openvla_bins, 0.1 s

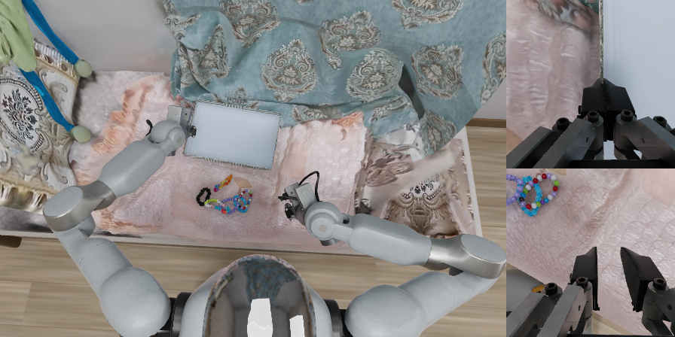R 122 116 1198, -18 -5 98, 90 -40 15, 22. L -238 -156 1377, 8 -20 98, 98 17 -4, 2. Camera 1345, 0 -33 -94

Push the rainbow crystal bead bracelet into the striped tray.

128 128 128 128 128 128 54 128 128 127 128 128 128 0
